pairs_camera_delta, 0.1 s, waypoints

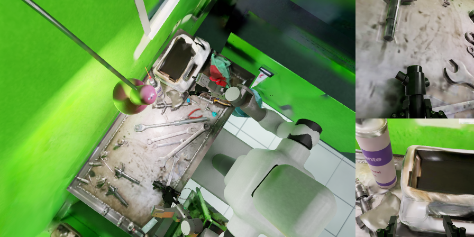R 70 -175 1091, -72 -30 63, 43 -90 7, 70. L -74 376 1136, -52 -43 74, 39 -89 -25, 23. Camera 1212, -1 -9 -100

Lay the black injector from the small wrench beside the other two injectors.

L: position x=-3 y=-1 z=-4 rotation rx=+0.1 ry=+0.1 rz=-0.2 grip=-23
